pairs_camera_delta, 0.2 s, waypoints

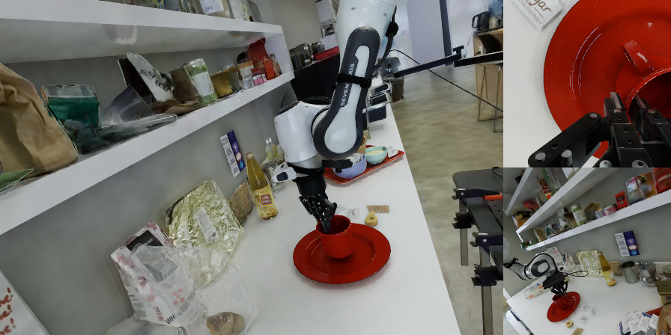R 202 161 775, 33 89 31, 47 13 -88, 10. Camera 525, -31 -90 -29

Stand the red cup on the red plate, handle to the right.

position x=-7 y=+13 z=+7 rotation rx=-1.5 ry=-2.2 rz=+0.7 grip=-10
